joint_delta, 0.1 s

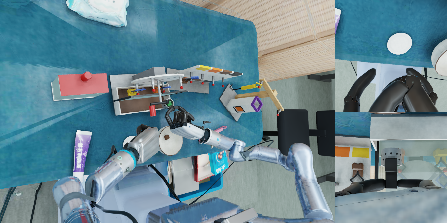R joints 49 -101 10 -72 -116 53 -80, 390 10 124, 83 11 -55, -12 99 1, 17, tips -6 99 109, -24 113 138, -25 80 84, -39 82 69, -57 80 61. L joints -48 -57 12 -97 120 58 14, 278 174 133, -26 -16 -95, 23 -97 10, 44, tips 29 90 121, 56 124 142, 46 80 85, 53 84 62, 67 80 48. Camera 347 493 797, 4 -56 -83, -4 -83 55

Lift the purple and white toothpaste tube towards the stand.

R511457492581494521535483t500500500i500500500 L536486521558555552522509i500501500
